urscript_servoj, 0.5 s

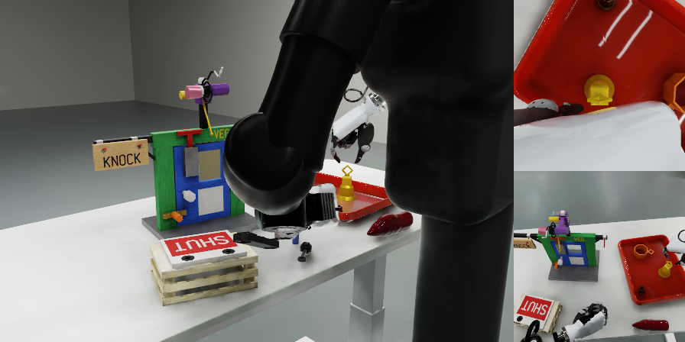R joints 61 -48 -3 70 -112 0 15, 441 -298 102, -10 14 -99, 80 60 0, 37, tips -29 102 192, -36 168 215, -42 112 160, -63 117 152, -84 123 145. L joints -4 13 -35 -81 -116 21 12, 289 23 48, 76 -12 -64, -17 -99 -1, 36, tips 22 116 189, 23 187 198, 32 129 148, 54 134 141, 75 138 136. Camera -334 658 391, 74 -62 -25, -64 -77 0
servoj([1.0647, -0.8411, -0.0573, 1.2130, -1.9570, 0.0050, 0.2589]) # right
rq_move(154) # right
set_thumb([-0.029, 0.102, 0.192]) # right
set_index([-0.036, 0.168, 0.215]) # right
set_middle([-0.042, 0.112, 0.160]) # right
set_ring([-0.063, 0.117, 0.152]) # right
set_little([-0.084, 0.123, 0.145]) # right
servoj([-0.0715, 0.2334, -0.6171, -1.4105, -2.0207, 0.3622, 0.2007]) # left
rq_move(155) # left
set_thumb([0.022, 0.116, 0.189]) # left
set_index([0.023, 0.187, 0.198]) # left
set_middle([0.032, 0.129, 0.148]) # left
set_ring([0.054, 0.134, 0.141]) # left
set_little([0.075, 0.138, 0.136]) # left

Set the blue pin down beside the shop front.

rq_move(139) # right
set_thumb([-0.029, 0.103, 0.192]) # right
set_index([-0.036, 0.167, 0.215]) # right
servoj([-0.1642, 0.1130, -0.6000, -1.1219, -1.9802, 0.4152, 0.3321]) # left
rq_move(164) # left
